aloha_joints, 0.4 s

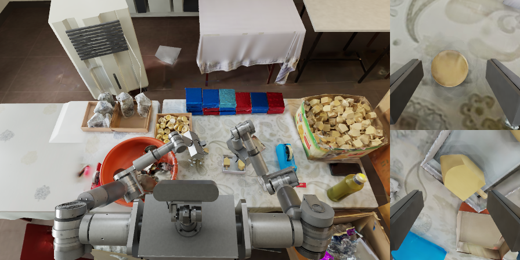R joints 142 -86 -117 -81 12 133 -106, 434 -267 80, -2 -26 -97, 79 59 -17, 53. L joints -121 -101 148 -76 -28 67 12, 524 -56 38, 18 -53 -83, -95 -32 0, 51. Camera -130 -37 1306, 53 3 -85, 1 -100 -2
[-2.105, -1.755, 2.588, -1.325, -0.482, 1.173, 0.206, 0.63, 2.473, -1.506, -2.039, -1.421, 0.209, 2.328, -1.857, 0.67]

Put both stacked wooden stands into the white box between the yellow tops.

[-2.120, -1.732, 2.568, -1.361, -0.509, 1.185, 0.218, 0.62, 2.473, -1.506, -2.039, -1.421, 0.209, 2.328, -1.857, 0.67]
